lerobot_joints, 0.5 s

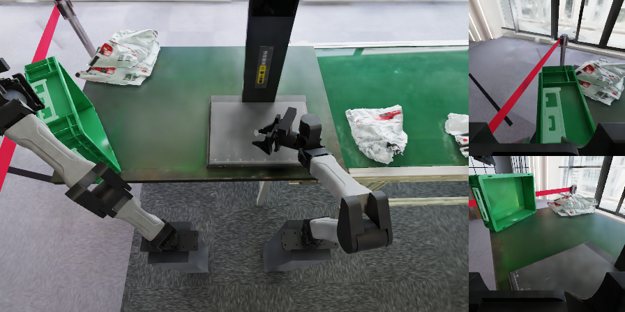R joints 9 74 40 14 -52 -16, 324 -71 171, 45 87 -22, 89 -46 -1, 53. L joints 53 104 118 -38 22 12, 345 623 345, 80 45 -38, 48 -88 -4, 44. Camera -140 34 914, 47 -2 -88, -2 -100 1
{"right_j1.pos": 9.2, "right_j2.pos": 74.4, "right_j3.pos": 40.5, "right_j4.pos": 13.6, "right_j5.pos": -51.6, "right_j6.pos": -15.6, "right_grip.pos": 71, "left_j1.pos": 53.4, "left_j2.pos": 104.5, "left_j3.pos": 118.2, "left_j4.pos": -38.2, "left_j5.pos": 22.2, "left_j6.pos": 12.2, "left_grip.pos": 59}

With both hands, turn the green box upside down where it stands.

{"right_j1.pos": 9.2, "right_j2.pos": 74.4, "right_j3.pos": 40.5, "right_j4.pos": 13.6, "right_j5.pos": -51.6, "right_j6.pos": -15.6, "right_grip.pos": 74, "left_j1.pos": 55.0, "left_j2.pos": 107.0, "left_j3.pos": 117.3, "left_j4.pos": -36.8, "left_j5.pos": 24.6, "left_j6.pos": 10.6, "left_grip.pos": 59}
